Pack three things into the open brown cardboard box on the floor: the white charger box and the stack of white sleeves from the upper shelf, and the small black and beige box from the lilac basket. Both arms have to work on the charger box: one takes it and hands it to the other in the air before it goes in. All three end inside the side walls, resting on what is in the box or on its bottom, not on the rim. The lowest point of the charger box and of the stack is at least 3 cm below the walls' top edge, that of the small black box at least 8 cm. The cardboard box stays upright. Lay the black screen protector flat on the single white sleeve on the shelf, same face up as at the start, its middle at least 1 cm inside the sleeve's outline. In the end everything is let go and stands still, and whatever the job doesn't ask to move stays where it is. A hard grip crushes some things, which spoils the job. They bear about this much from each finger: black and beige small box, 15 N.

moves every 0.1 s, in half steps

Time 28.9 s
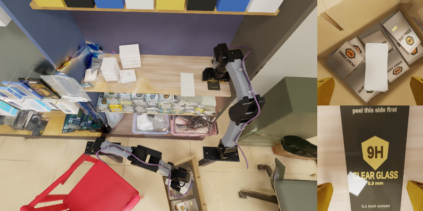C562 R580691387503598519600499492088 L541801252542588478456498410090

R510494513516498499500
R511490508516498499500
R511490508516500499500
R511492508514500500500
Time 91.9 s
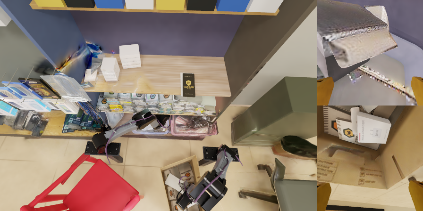C562 R553798226521593469587496548092 L496815406480531593589467530092

L503472522509502494500
L503476522508500501500
L499480520507500507500
L497484521506498509500
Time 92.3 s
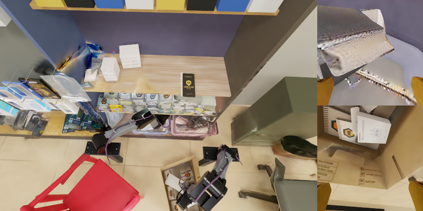C562 R553798226521593469587496548092 L497814407481530593591470528092

L489490520506496511500
L482500515504496514500
L475508510503494518500
L469514507503494520500
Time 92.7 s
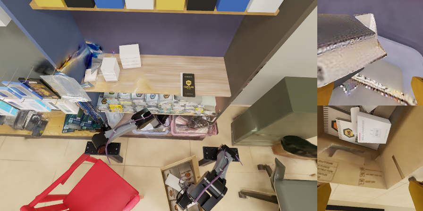C562 R553798226521593469587496548092 L497813410481529594593476527092

L469512507503492520500
L467510509503492520500
L467506509503490520500
L467506509503490520500
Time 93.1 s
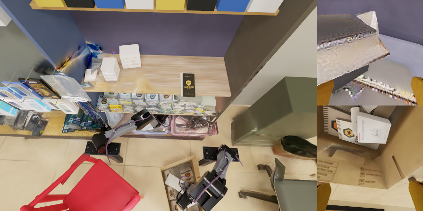C562 R553798225521593469587496548092 L495815411478527594595485527092

L467506507501490522500
L467510507501490522500
L464512506499490522500
L466510503501492518500
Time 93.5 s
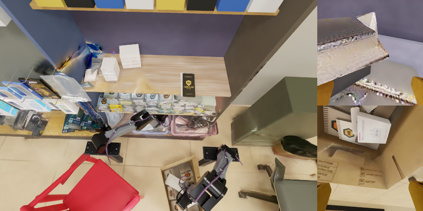C562 R553798225521593469587496548092 L494816412475525594596493527092

L470508501500492512500
L474504500503492508500
L478504499505492503500
L478504499505492503500
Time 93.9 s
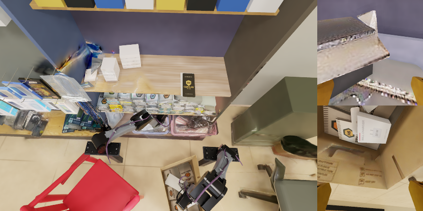C562 R553798225521593469587496548092 L493816412474525593596497527092

L480502499504492501500
L482500501504492499500
L488496502504494497500
L494496501
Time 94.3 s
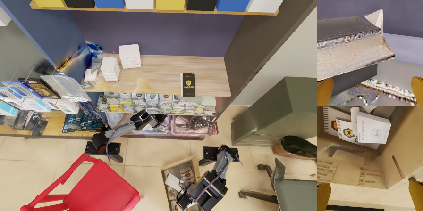C562 R553798225521593469587496548092 L490817412471524593595499530092

hold
hold
hold
hold
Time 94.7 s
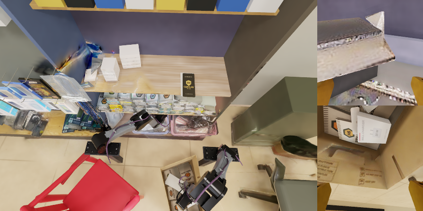C562 R553798225521593469587496548093 L490816412470523593595498531092

hold
hold
hold
hold
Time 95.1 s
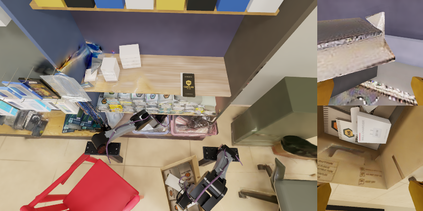C562 R553798225521593469587496548093 L490816412471523593595497531092

L501498496502498498500
L501496494502494498500
L501494492504492497500
L502492489504490497500
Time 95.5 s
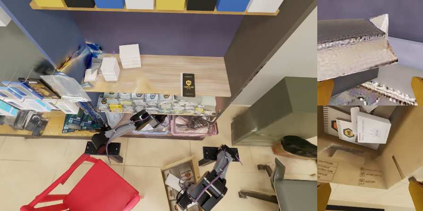C562 R553798225521593469587496548092 L489816412469522592594493534092

L502492489502490500500
L504490489502488500500
L510486488502490500500
L514480488504490499500
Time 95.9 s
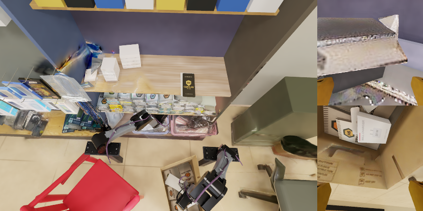C562 R553798225521593469587496548093 L487816410464521591592491539092

L516478487504490499500
L519472491506490499500
L521468493506488499500
L521464495508488499500
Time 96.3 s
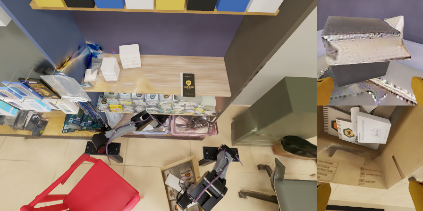C562 R553798225521593469587496548093 L487816408459520589589488543092

L521462493508488501500
L519462489506490501500
L519460489507490503500
L521456491507490505500
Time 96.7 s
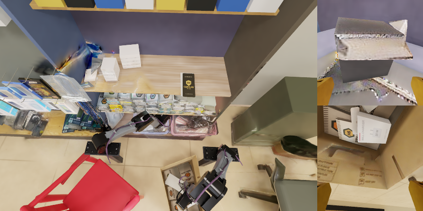C562 R553798225521593469587496548093 L486815406455517587587486548092

L524452498507492503500
L526448500509492505500
L524448498509492507500
L527448502507494507500
